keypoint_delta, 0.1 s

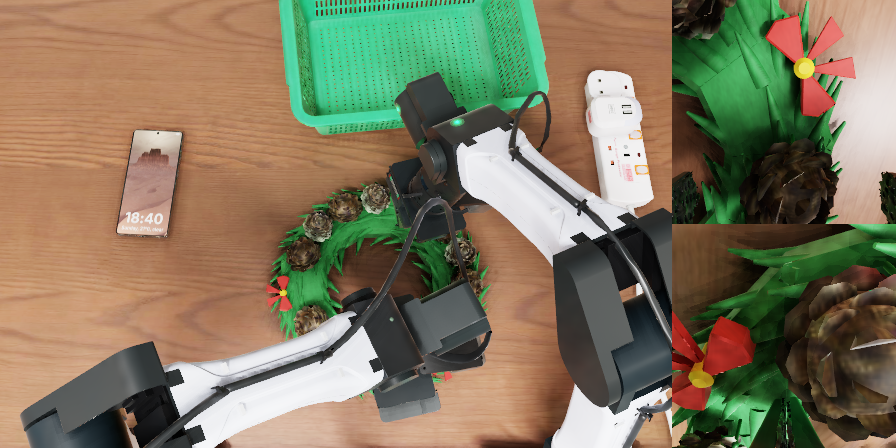R 103 856 290, -21 98 -3, 33 5 -94, 0. L 91 832 103, 20 98 4, 20 0 -98, 84. Camera 899, 1 95 32, 100 -1 0

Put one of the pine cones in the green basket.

R507520489513504490513501490 L499500501497500517503500483
